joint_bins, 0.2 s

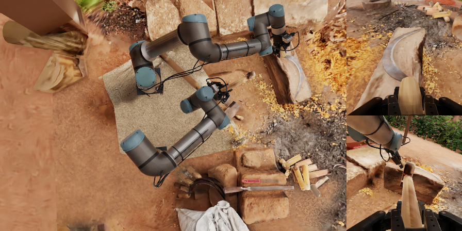R joints 124 -82 99 15 103 -9, 453 151 334, 81 27 -52, 46 -85 26, 33. L joints 99 -43 68 -129 -132 246, 808 337 209, 28 -63 -72, -89 -46 5, 38. Camera 137 36 2050, 0 -1 -100, 100 -8 0

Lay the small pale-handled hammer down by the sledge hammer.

128 133 127 124 128 128 0 128 128 128 128 128 128 0
